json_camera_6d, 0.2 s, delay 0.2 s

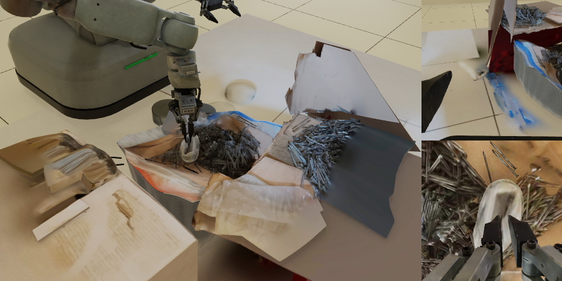R -65 -3 1087, 4 90 43, -97 14 -20, 10. L 65 -419 1328, 59 69 -42, -79 38 -49, 101. Camera 927, 1 -77 -64
{"right": {"position": [-0.065, -0.003, 1.087], "rotation": [0.242, 0.405, -0.882, -0.969, 0.140, -0.202], "gripper": 0.010}, "left": {"position": [0.065, -0.419, 1.328], "rotation": [0.180, -0.617, -0.766, -0.788, 0.376, -0.488], "gripper": 0.101}}

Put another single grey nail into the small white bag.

{"right": {"position": [-0.032, 0.022, 1.041], "rotation": [0.345, 0.398, -0.850, -0.936, 0.083, -0.342], "gripper": 0.010}, "left": {"position": [0.065, -0.419, 1.328], "rotation": [0.180, -0.617, -0.766, -0.788, 0.376, -0.488], "gripper": 0.101}}
